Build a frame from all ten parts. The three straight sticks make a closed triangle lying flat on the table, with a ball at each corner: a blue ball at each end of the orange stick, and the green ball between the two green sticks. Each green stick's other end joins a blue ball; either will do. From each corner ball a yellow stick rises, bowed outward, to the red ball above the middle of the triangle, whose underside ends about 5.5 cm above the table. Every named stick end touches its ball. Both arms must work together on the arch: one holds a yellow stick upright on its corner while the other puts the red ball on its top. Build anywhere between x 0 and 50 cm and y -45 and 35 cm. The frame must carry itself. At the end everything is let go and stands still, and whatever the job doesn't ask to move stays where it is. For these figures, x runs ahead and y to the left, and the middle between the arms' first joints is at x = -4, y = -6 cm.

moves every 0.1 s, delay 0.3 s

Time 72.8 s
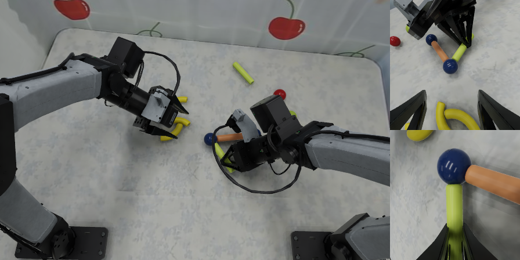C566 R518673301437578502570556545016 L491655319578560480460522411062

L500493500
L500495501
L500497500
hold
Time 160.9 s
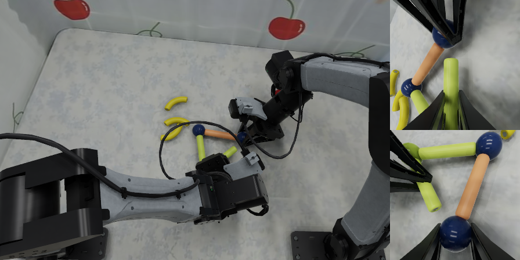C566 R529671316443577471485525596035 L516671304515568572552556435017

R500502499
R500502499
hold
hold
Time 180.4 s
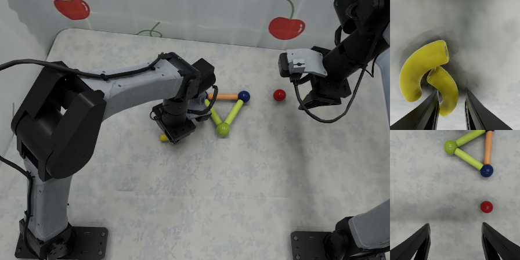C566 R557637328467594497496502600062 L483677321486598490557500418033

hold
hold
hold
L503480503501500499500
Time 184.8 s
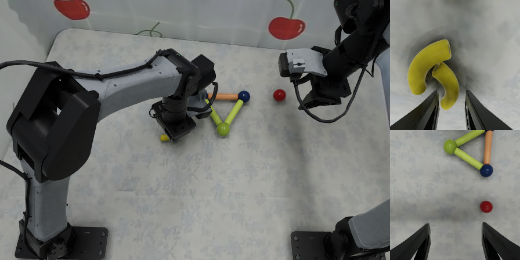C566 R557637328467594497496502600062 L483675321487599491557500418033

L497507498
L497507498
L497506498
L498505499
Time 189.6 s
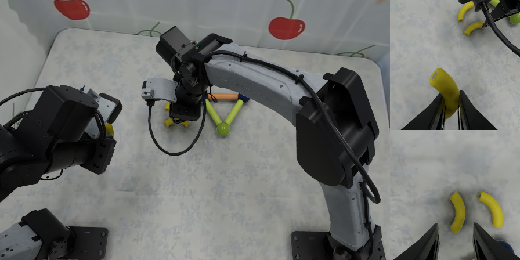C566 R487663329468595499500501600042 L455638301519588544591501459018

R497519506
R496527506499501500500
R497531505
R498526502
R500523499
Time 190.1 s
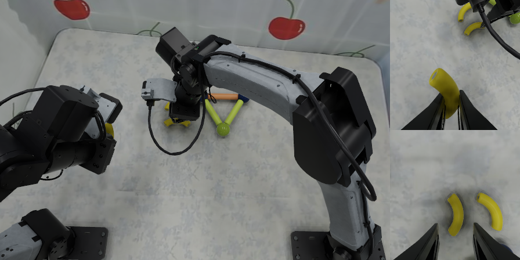C566 R486667331468595499500501600042 L455638301519588544591501459018

R501520498
R501518497
R501514497
R502510496
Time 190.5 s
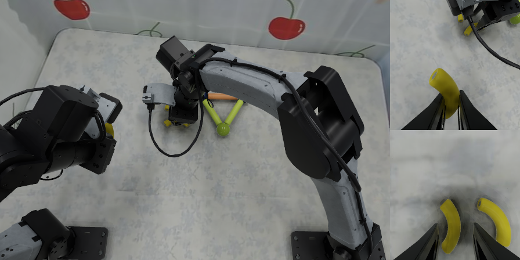C566 R486674332468595500501501600042 L455638302519588544591501459018

R503508496
R503507495
R504507494
R504507494
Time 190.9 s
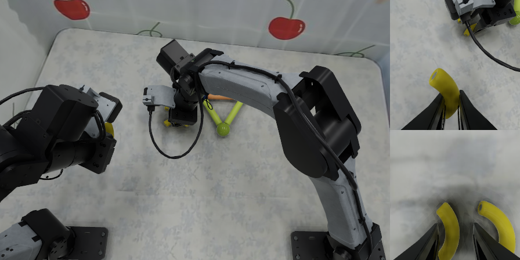C566 R485675333467594500501500600042 L455637302519588544591501459018

R503506495
R501502497
R500501498
R500501498
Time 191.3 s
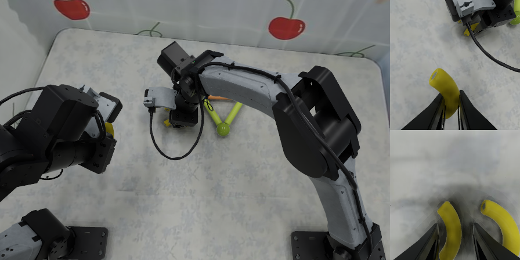C566 R486677332468595499501501600042 L455637302519588544591501459018

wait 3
R500500499500500500460
R500500499500500500460
R500500499500500501482
R500500499500500501484
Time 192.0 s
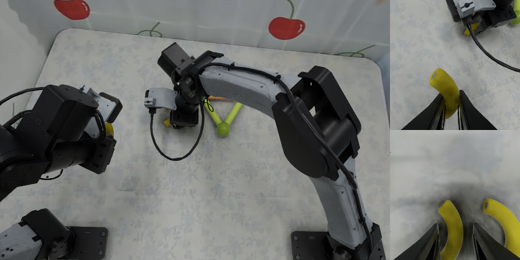C566 R486677331468595499501501600019 L455638301519588544591501459018

R500500499500500501484
R500500499500500500484
hold
hold
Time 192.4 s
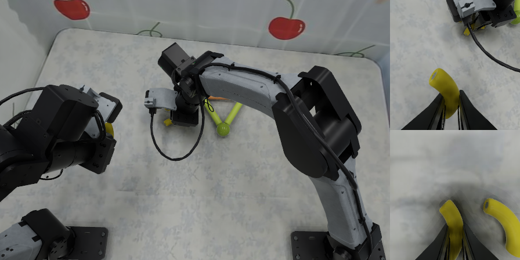C566 R486677331468595499501501600017 L455638301519588544591501459018

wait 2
R497473502502500502490
R495447505505500505490
R513436509505501504490
R531427513505502504490
R556438517505503503490
R575457516504503501490
R585479506502502499490
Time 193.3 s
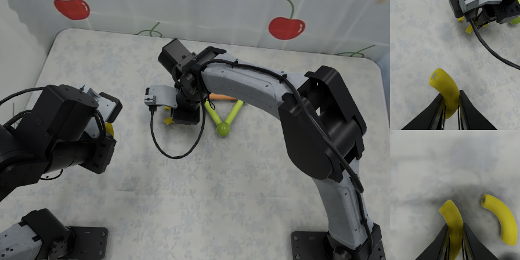C566 R489668332467594500503500600017 L455638301519588544591501459018

R584489498501500498490
R579489490502499500490
R576486487504498501490
R573488481505499502490
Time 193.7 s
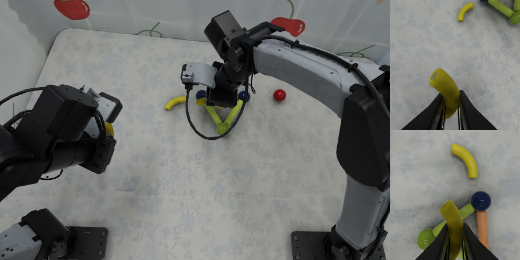C566 R512661337467594504511500599017 L455638301519588544591501459018

R571491477505499502490
R562499471504498502490
R554503470504498502490
R533513478503496502490
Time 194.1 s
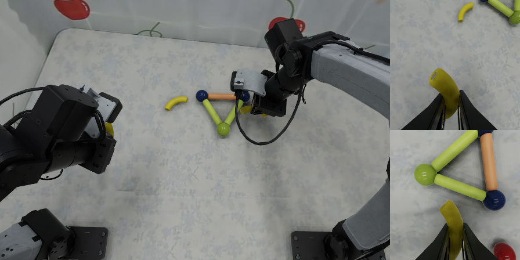C566 R543662330469595504519502598017 L455638301519588544591501459018

R518521487503495502490
R504522499504495502490
R499520504504495502490
R498515507504496501490
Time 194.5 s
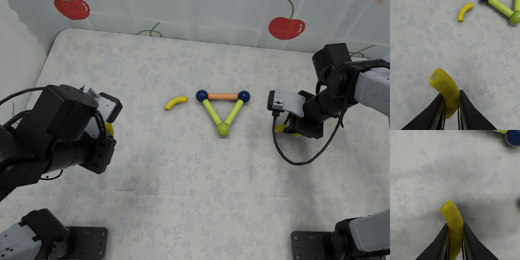C566 R558669320469595503522504597017 L455638301519588544591501459018

R498510508504497501490
R499503507504498501490
R499499505503498501490
R499497504503498501490
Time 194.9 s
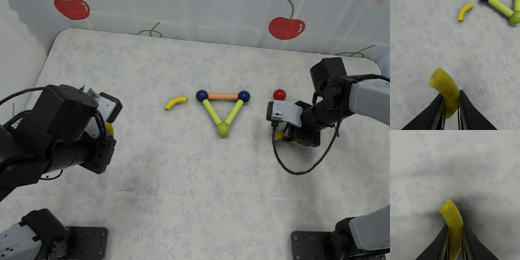C566 R558676319468595503520504598017 L455638301519588544591501459018

R499496503502498501490
R499496502
R499496502
R499496502
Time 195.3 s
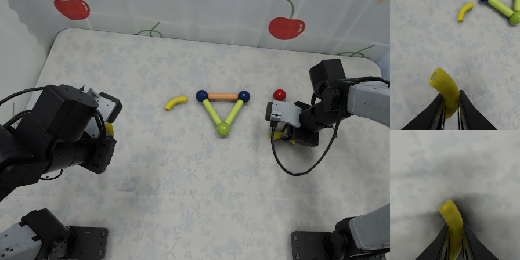C566 R558677320468595505519502598017 L455638301519588544591501459018

R500496502
R500496502
R500496502
R500497501
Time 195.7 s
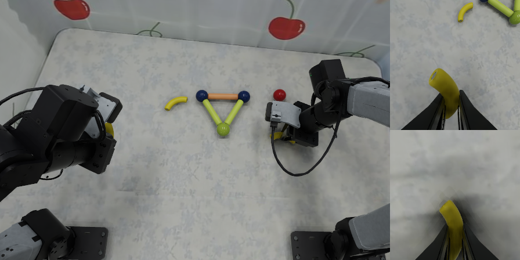C566 R558676320467594505518502598017 L455638301519588544591501459018

R500497501
R500498500
R500498500
R500498501
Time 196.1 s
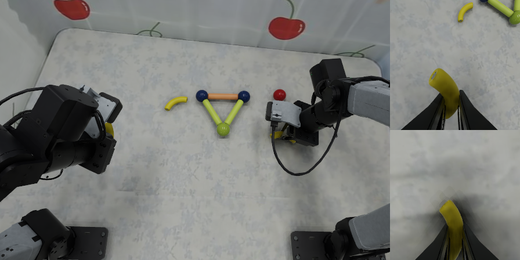C566 R558676320467594505518501598017 L455638301519588544591501459018

R500498501
hold
hold
hold
hold
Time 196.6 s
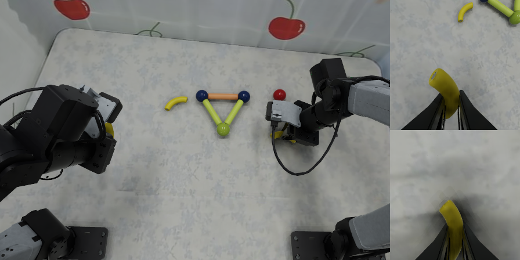C566 R558676321467594505518501598017 L455638301519588544591501459018

hold
R500500500500500500540
R500500500500500500540
R500501500500500500535
R500501500500500500506
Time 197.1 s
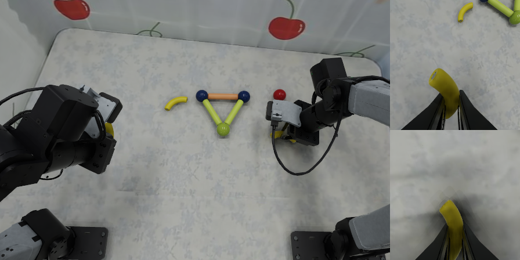C566 R558675321467594505518501598025 L455638301519588544591501459018

hold
hold
hold
hold
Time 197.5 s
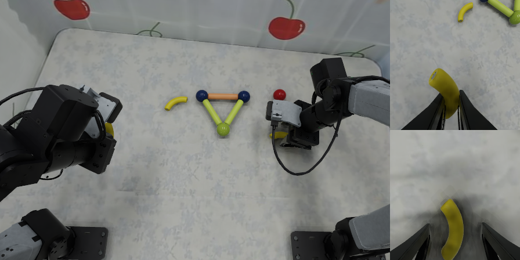C566 R558675321467594505518501598060 L455638301519588544591501459018

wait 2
R502493501
R504486502501500500500
R505475503502500500500
R505467504503499500500
R506462504501505499500
R507461504499511498500
R507480510497525497500
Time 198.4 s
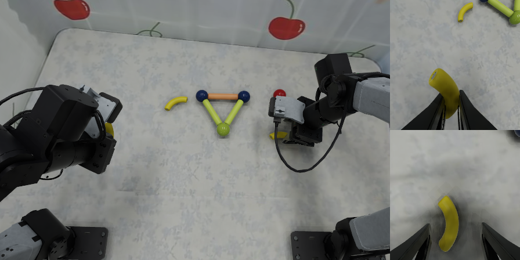C566 R559670323467594508519498598060 L455638301519588544591501459018

R507499517495538496500
R506510525496548497500
R504510535500552498500
R502507541505554501500
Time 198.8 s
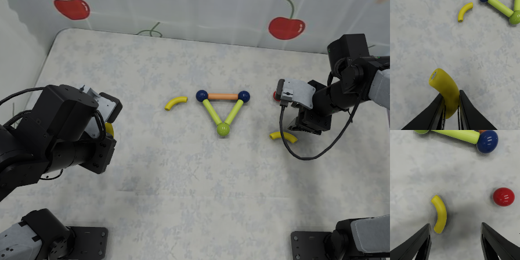C566 R560660326469594515535497594060 L455638301519588544591501459018

R502505545507556503500
R502502544509554506500
R502501542510552509500
R502499535510543508500
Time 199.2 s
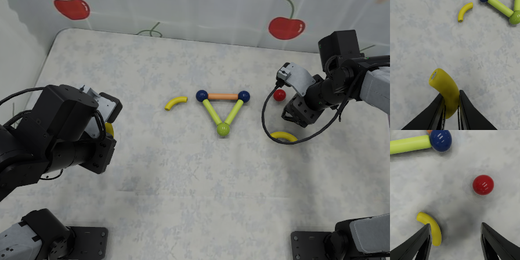C566 R560661335479594528573496568060 L455638301519588544591501459018

R502499529509534507500
R503502519506523504500
R503505513504514501500
R503506508503509499500
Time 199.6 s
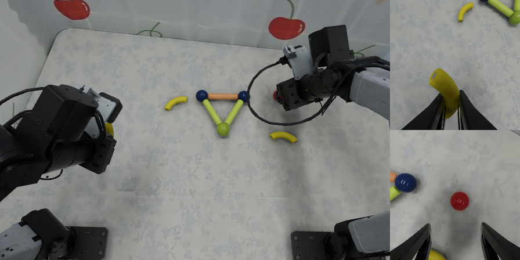C566 R559659345485590542595500532060 L455638301519588544591501459018

R502507506502506499500
R502507505502504498500
R502507505502503498500
R502506504502502498500
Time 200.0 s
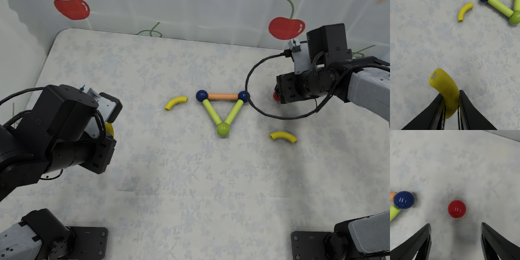C566 R559659347487588545597502523060 L455638301519588544591501459018

R502503503
R501500503
R500499502
hold
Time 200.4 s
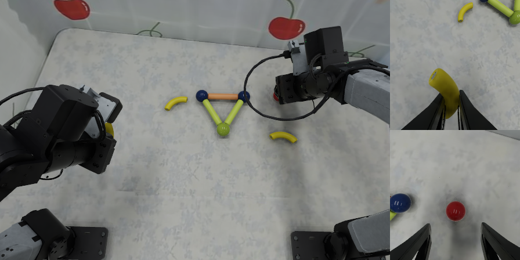C566 R559661347490588546598501521060 L455638301519588544591501459018

hold
hold
hold
R498510504
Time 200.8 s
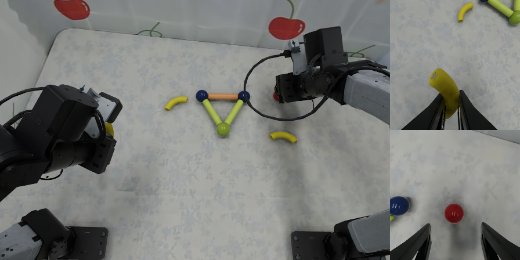C566 R559660348490587548598500520060 L455638301519588544591501459018

R496520508
R496528510
R496529509
R498523507
R498517507
R499512506503500501500
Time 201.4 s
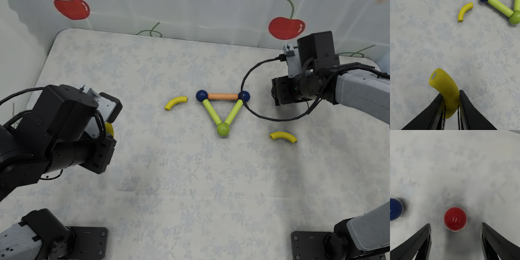C566 R559669349491589545598500521060 L455638301519588544591501459018

R499510506
R499505504
R499502503
R499499502
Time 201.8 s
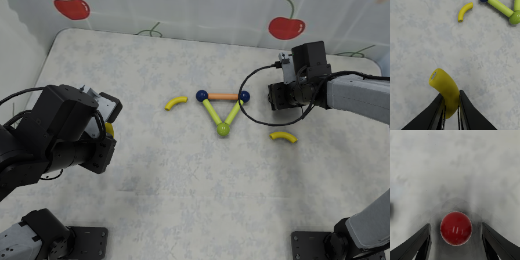C566 R558675350490588546598500521060 L455638301519588544591501459018

hold
hold
hold
hold
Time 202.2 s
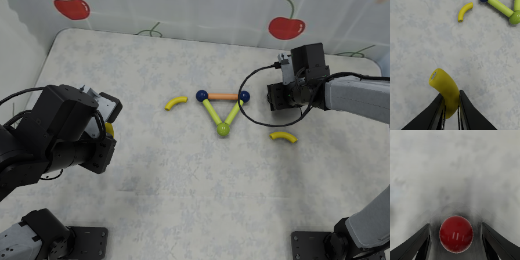C566 R558675351490588547598500521060 L455638301519588544591501459018

R500501499500500500460 L512500507500501495490
R500501500500500500460 L525501514500502491490
R500500500500500500460 L548501527500505482490
R500500500500500500467 L565499537500507475490
R500500500500500500467 L579497544501510469490
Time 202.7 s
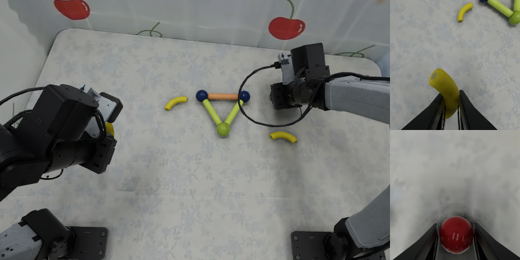C566 R558675351490588547598500521034 L457638302521587544591499458018

R500500500500500500467 L585492547502511464490
R499478504503500501490 L588484546504514460490
R498455508506500501490 L589481546505516457490
R490442498505503508490 L584481541506519457490
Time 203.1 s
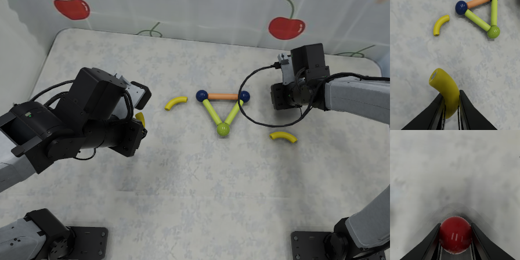C566 R558675351490588547598500521034 L476644312541584536585479452018

R481433489505506516490 L578481535507521458490
R468448472501510527490 L568480526508524459490
R459468458496513535490 L560480519509526460490
R454485447489513541490 L548483509510528462490
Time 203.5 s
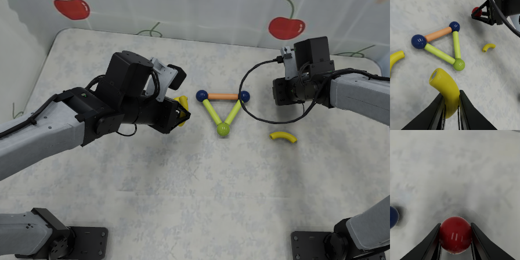C566 R556664351487585552598504518035 L499648324571565526565452441018

R453488446486514544490 L538487502511529464490
R454482450485514545490 L525490495512527469490
R454477450484513546490 L516493492512525473490
R459479452482511543490 L509498495511519480490
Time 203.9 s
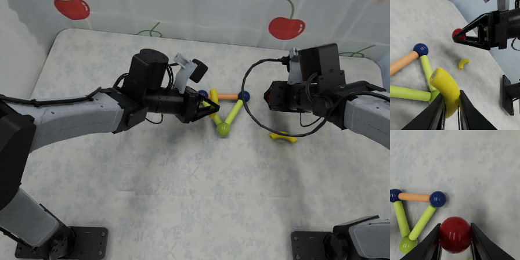C566 R545658336466581548593536504035 L514652329592538509533437429018

R463482454481509539490 L505504501509513485490
R472488465482506531490 L502508503507508490490
R478492473484504523490 L500511503505505493490
R486491487491502515490 L501508499503504495490
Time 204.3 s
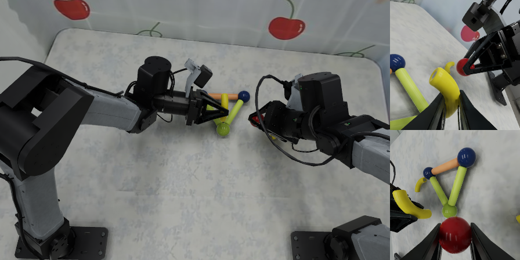C566 R533656319442571541572568484035 L519656329598520493507438422018

R490490494496501510490 L503506496502504496490
R494488499500500507490 L502502496502503497490
R495489500502499505490 L501500496501503498490
R496490500503499504490 L500499497501503498490
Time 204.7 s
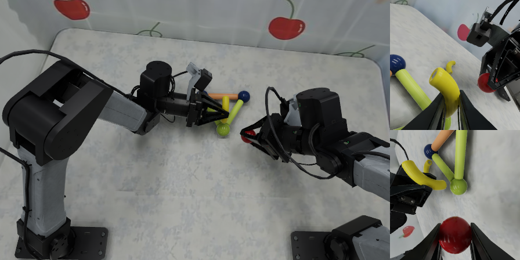C566 R529657312433567534559575469035 L519660329598516490502440420018

R497490500503499503490 L500500497
R497492500503499502490 L500500497
R498495501 L500501497
R499498501 L500502497
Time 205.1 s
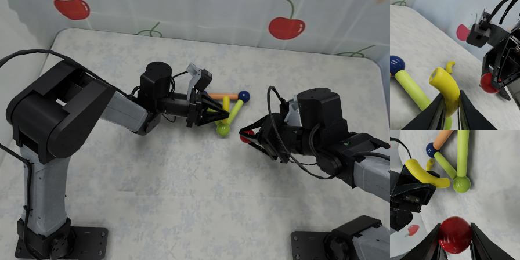C566 R529655312432564534556577469035 L520660329598515490501441419018

L500502498
hold
hold
hold
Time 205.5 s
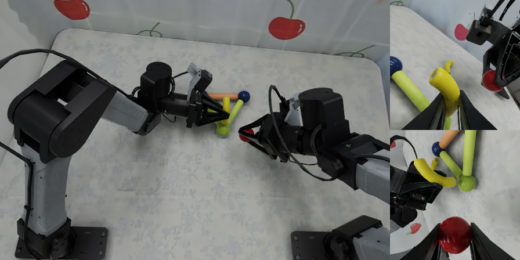C566 R528654312430563535556578470035 L520660329598514488499441419018

hold
hold
L498503498498499501490
L497506495497499502490
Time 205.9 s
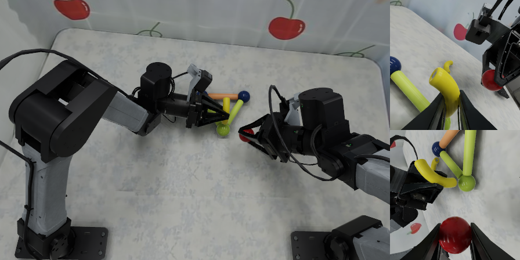C566 R528654312430563535556578470035 L520660329598514488498441419018

L497506495497499502490
L496506495
L497504496
L497504497
L497503497
L497503498
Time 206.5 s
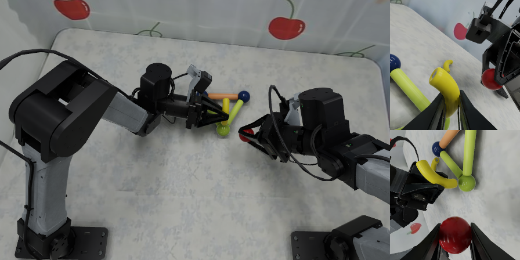C566 R528654312430563535556578471035 L519660328598514487498440420018

L498502498
hold
hold
L500498501
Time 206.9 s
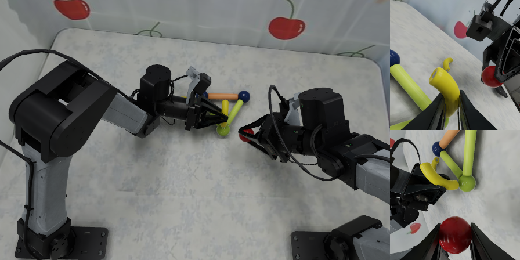C566 R528654312430563535556578471035 L519661327598515487499439421018

L500498501
L500498501
L500498501
L500498500
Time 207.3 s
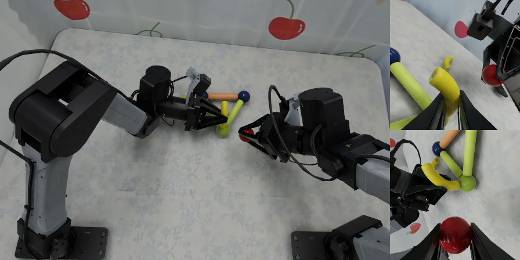C566 R528654312430563535556578471035 L519662327598515488500439421018

L500497500
L500497500
L500497500
hold
hold
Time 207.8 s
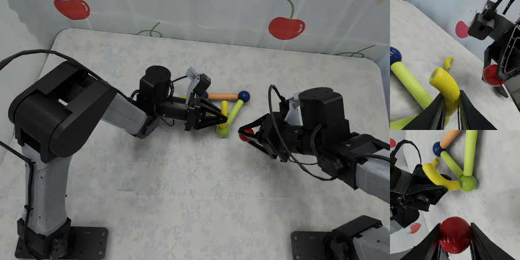C566 R528654312430563535556578471035 L519662327598516488500439421018

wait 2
L500503500
L500507499499501501490
L500509499
L500512498498501501490
L500511499
L500511499
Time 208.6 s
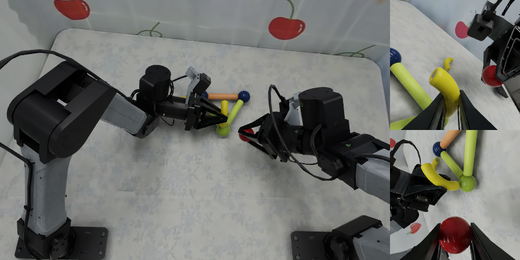C566 R528654312430563535556578471035 L519662327598516488500439421018

L500511499
L500511499
L500511499
L500510499
L500507499
L500504499
L500504499
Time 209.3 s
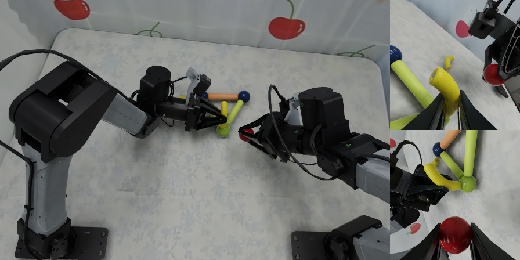C566 R528654312431563535556578471035 L519663327598516488500438421018

L500504500
L500504500
L499504500
L499504500
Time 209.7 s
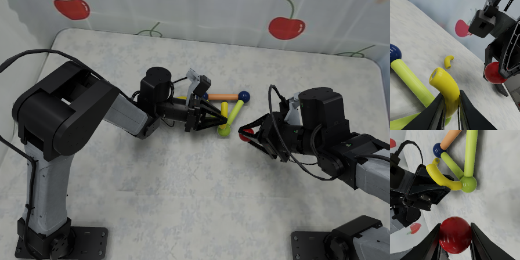C566 R528654312431563535556578471035 L519663327598515487499439421018

L499504500
L500504499
L500504499
L499503500
L499503500
L499503500
L500503499
L499503500
L500496500500499500490
L500489501502499499490
L500489501
L500489501
L500489501
L500489501
L500489501
L500489501
L500490501503500499490
